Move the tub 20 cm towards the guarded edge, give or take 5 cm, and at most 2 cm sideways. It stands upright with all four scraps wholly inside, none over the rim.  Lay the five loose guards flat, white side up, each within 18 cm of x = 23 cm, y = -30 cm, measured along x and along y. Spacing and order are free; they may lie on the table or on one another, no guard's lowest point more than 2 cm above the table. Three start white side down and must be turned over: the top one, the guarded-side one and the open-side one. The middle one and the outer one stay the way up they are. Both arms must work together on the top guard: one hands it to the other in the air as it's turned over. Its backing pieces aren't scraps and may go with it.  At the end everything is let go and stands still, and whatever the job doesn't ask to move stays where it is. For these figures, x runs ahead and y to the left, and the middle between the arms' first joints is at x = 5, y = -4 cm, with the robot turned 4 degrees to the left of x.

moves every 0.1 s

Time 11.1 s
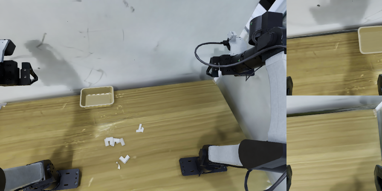C557 R580607349495589546599500510098 L406607331496587549600499509098

R491506493499498499460 L505505501498505501460
R483512487497495498460 L510511503497510503460
R468519476496491497471 L518520506494519505463
R460521468497490496488 L524527508492525506481
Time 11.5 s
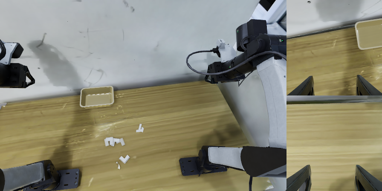C557 R572614343493592539598499520050 L410610331500589545600501499045

R453525462496489496495 L528531511492531508491
R452528461496489495500 L531535511491535509500
R451531462495490495500 L532536511491537510500
R451533463495491495500 L532536511491537510500
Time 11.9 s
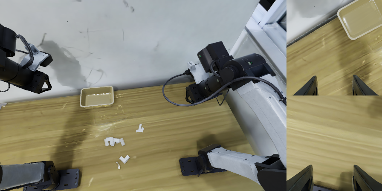C557 R553625328491596528591496542047 L420621334507594534593506464041

R451533463495493495500 L531535511491538510500
R451533463495493495500 L531535510491538510500
R450533464495494496500 L531536510491538510500
R448535464495494496500 L531536510491538510500
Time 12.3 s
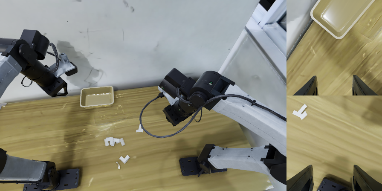C557 R535637313494598519581494558047 L431633337509598520572507431041

R447536462494493495500 L531536510491538510500
R447536461493492495500 L531536510491538510500
R447537461493491496500 L530536510491538509500
R446537459492490496500 L529535512492538509500
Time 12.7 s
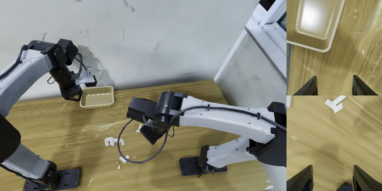C557 R517651300499599511571493570047 L440646339503600503540501409041

R446536456491489496500 L524534512495532506500
R442533456490488497500 L519534512498526504500
R443528462492491501500 L510532507500516502500
R448528467494494503500 L505534500498510502500
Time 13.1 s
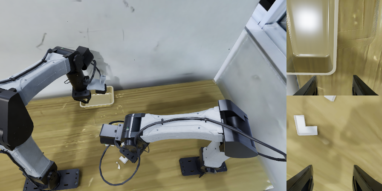C557 R502665287506600503559494580047 L445657343500600501518501402041

R466527478496498503500 L502528497497506502500
R478525487498500503500 L502521497498504501500
R488517494499501503500 L503513497499503500500
R495515496 L503508497
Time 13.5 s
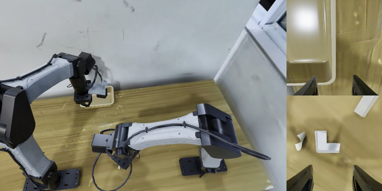C557 R495673284504600501558497581047 L445662342499600499516499401041

R499511496 L503505498
R499506496 L503504499
R498503497 L504504499
R497502497 L503503499
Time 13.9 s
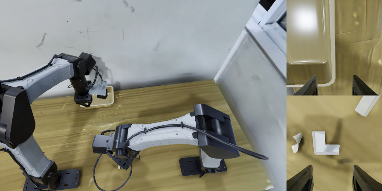C557 R496675284504600501558497581047 L445663342499600499515500401041

R497502497 L502502499
R497502497 L501502499
R498502497 L501502500
R499502498
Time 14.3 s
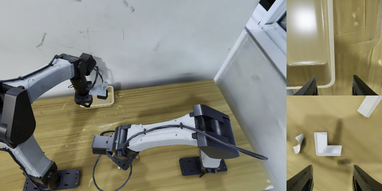C557 R495675283504600501559497581047 L446663342499600499514499401041

hold
hold
hold
R499506500
R498511500499501500500
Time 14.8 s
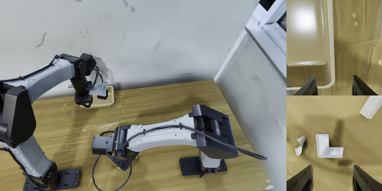C557 R494676283503600501559498581047 L446663342498600499514499401041

R499512500
R500509500
R499504501
hold
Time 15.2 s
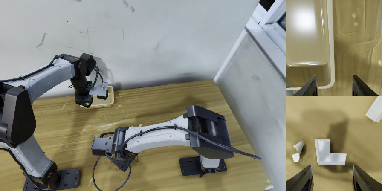C557 R494679283504600500559498581047 L446663342499600499514499401041

hold
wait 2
R498503502 L502503501
R496508503 L503507502
R496509503 L505514503499498500500
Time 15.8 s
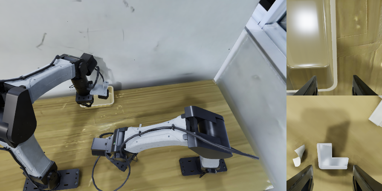C557 R493681283503600500559498581047 L447664343499600500513500401041

R498508502 L504519501498497501500
R498504502 L503516499498497501500
R500503502 L501513497498497501500
R501503502 L500511498
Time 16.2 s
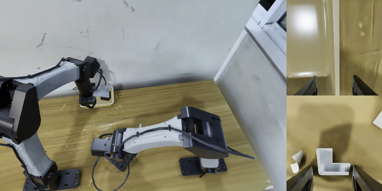C557 R493682283504600500559498581047 L448669344499600499514499401041

R502504502 L499512498
R502504502 L498512497
R502504501 L498511497
R502504501 L498510498
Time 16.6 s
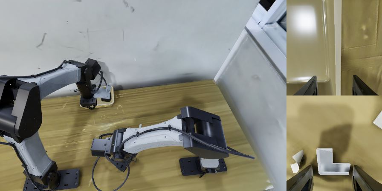C557 R493682283504600500559498581047 L448672344499600499515499401041

R502504502 L498509498
R502504502 L498508497
R502504502 L498507497
R502504502 L498505497
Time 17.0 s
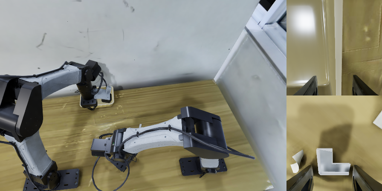C557 R493682283504600500559498581047 L448674344499600499515499401041

R502504502 L498503498
R502504502 L498502498
R502504502 L499502498
R502504501 L499502498
R502504501 L498502498
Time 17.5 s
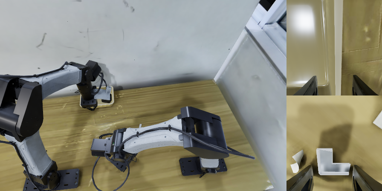C557 R493682283504600500559498581047 L448674344499600499515499401041

R502504502 L499501498
R502504502 L499501499
R502504502
R502504502
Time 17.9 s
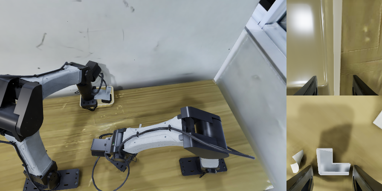C557 R493682283504600500559498581047 L448675343499600498516498401041

R502504502501501500495 L499500500500500500495
R502504502501501500495 L499500500500500500495
R503504502501501500494 L499500500500500500494
R503504503501500500494 L499500500501501500494
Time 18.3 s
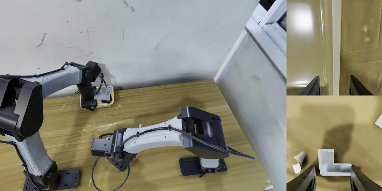C557 R492682283503600499560499580040 L448675343499600498516498401033

R504504503501500499494 L500500500501501500494
R504504502501500499494 L500499501501500500494
R504504502500500499494 L500498502501500500494
R505504502500500499494 L500497502501500500494
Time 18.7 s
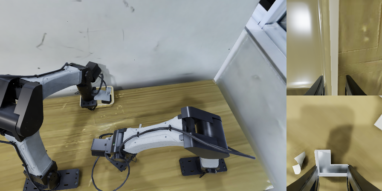C557 R492682283502600500560499580034 L448675343499600498516498401025

R505504502500500499494 L500497502501500500494
R505504502501500499495 L500498502501500500494
R505504502501500499507 L500498502501500500494
R505504502 L500498502501500500494
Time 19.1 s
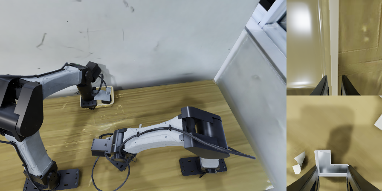C557 R492682283502600500560499580034 L448675343499600498516498401016

R505504502 L500498502501500500494
R505504502 L500498502501500500495
R505504502 L500498502501500500495
R505504502 L500498502501500500495
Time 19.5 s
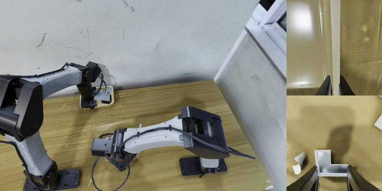C557 R492682283502600500560499580034 L448675343499600498516498401010

R505504502 L500498502501500500495
R505504502 L500498502501500500495
R505504502 L500498502501500500507
R505504502 L500498501
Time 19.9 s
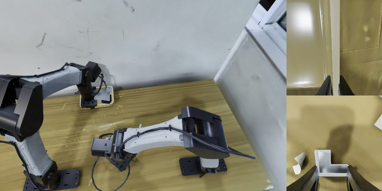C557 R492682283502600500560499580034 L448675343498600498516498401010

R505504502
R505504502
R505504502
R505504502
R505504502
R505504502
R505504502
R502493501 L494499499
R498481501 L487499498
R505468510 L476500496
R506456519 L465502493
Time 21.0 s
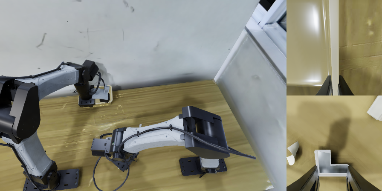C557 R496680283509600499560496580034 L445673344499600501516501401008

R523462532501499505500 L457505490497499500500
R536469544501499508500 L454507488496500500500
R554483547501498505500 L454508486496500500500
R561491546501496502500 L454508485496501500500
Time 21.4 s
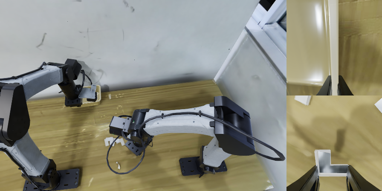C557 R510673296506600498564498577034 L430673344499600502519502402008

R559493545501494502500 L455508485496501500500
R558493545501493503500 L456508485496502500500
R558493545502492503500 L460508485496502499500
R559494545502491503500 L463508486496502499500
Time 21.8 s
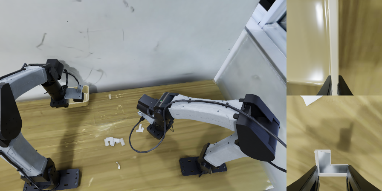C557 R531672312504600497567499574034 L416673342499600502521502402008

R560494544502490502500 L472508487496502499500
R561495543502489501500 L477507488496502499500
R561495542502488501500 L483507490497502500500
R562495541501488500500 L486507491497501500500
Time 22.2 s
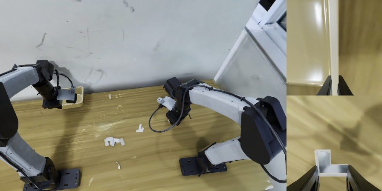C557 R551672326502600497568501573034 L410673340500600500519500402008

R562495542501487500500 L490507492
R561495545502487500500 L492507493
R552501544503488500500 L493507494
R544508540504488500500 L494507494
